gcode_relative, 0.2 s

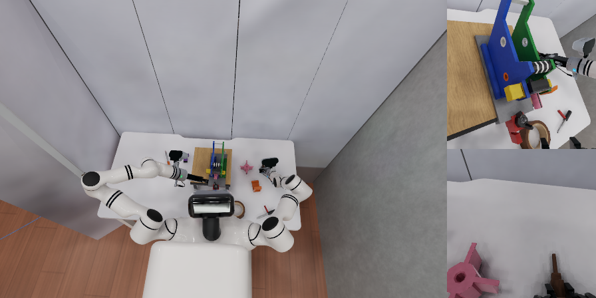R 496 -277 18, 60 15 -79, 23 -97 -1, 16. L 275 73 303, 15 -62 -77, -28 -78 57, 29. Camera -178 -48 1465, 48 2 -88, 6 -100 0

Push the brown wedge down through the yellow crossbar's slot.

T1 G91 G1 X-2.0 Y-0.5 Z20.2 A-0.1 B0.5 C0.0 S0.0
T2 G91 G1 X0.0 Y0.0 Z0.0 A0.0 B0.0 C0.0 S29.3
